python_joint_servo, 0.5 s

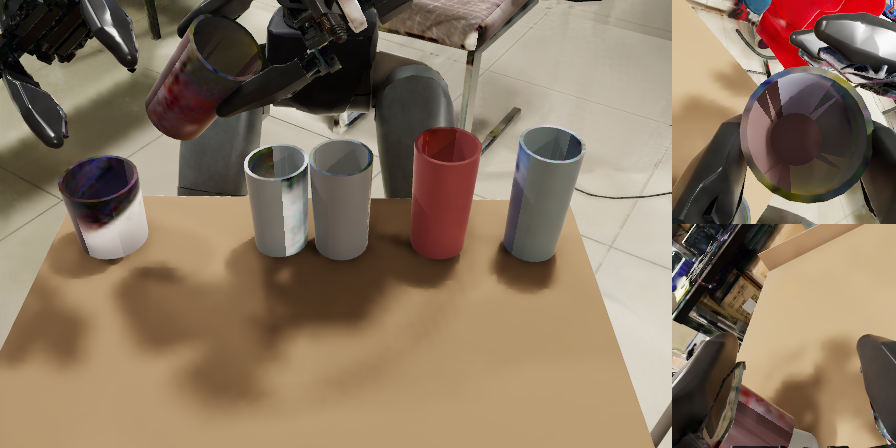R joints -10 -35 -10 5 74 46 9, 365 -196 117, 84 43 -34, 14 -76 -63, 65. L joints -50 -2 -9 24 -19 68 -37, 334 -110 123, 18 -88 -43, -70 -43 57, 56. Camera 806 -57 374, -75 5 -66, 8 100 -1
right.servo_j([-0.177, -0.617, -0.178, 0.088, 1.284, 0.799, 0.159])
right.gripper.move(0.065)
left.servo_j([-0.880, -0.039, -0.159, 0.425, -0.327, 1.192, -0.654])
left.gripper.move(0.056)

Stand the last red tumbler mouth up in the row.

right.servo_j([-0.124, -0.648, -0.123, -0.032, 1.068, 0.655, 0.082])
right.gripper.move(0.066)
left.servo_j([-0.973, -0.057, -0.462, 0.394, -0.225, 1.178, -0.660])
left.gripper.move(0.016)
